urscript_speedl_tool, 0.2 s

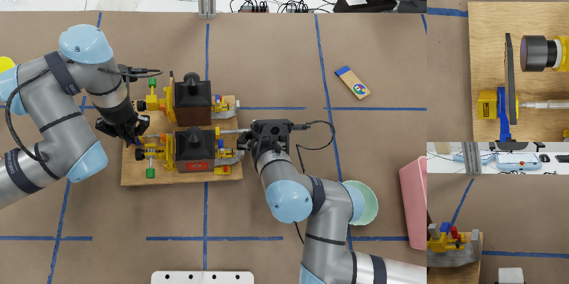R 127 705 299, -5 64 76, 100 1 6, 24. L -214 687 262, 2 98 -20, 100 0 6, 13. Camera 796, 1 94 35, 100 -1 0

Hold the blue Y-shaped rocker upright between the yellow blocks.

speedl(in_tool([0.000, 0.000, 0.000, 0.00, 0.00, 0.00]), a=5) # right
rq_move(255) # right
speedl(in_tool([0.002, 0.001, -0.002, 0.00, 0.00, 0.00]), a=5) # left
rq_move(255) # left
